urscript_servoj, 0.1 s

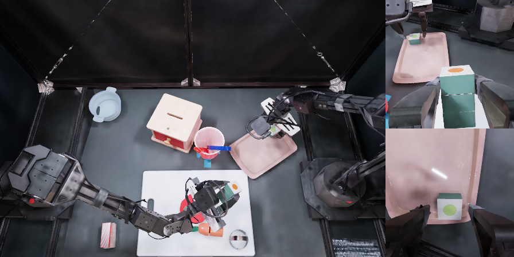R joints -53 0 44 -1 46 -84, 217 -303 33, 0 -1 -100, 83 55 -1, 51. L joints -18 31 8 105 48 -128, -32 -123 135, 48 -83 -27, -87 -50 -1, 36. Camera -230 -25 937, 45 2 -89, 0 -100 -2
servoj([-0.9165, -0.0087, 0.7722, -0.0200, 0.7942, -1.4729]) # right
rq_move(37) # right
servoj([-0.3197, 0.5435, 0.1407, 1.8247, 0.8458, -2.2326]) # left
rq_move(100) # left

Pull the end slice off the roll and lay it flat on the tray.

rq_move(35) # right
rq_move(253) # left
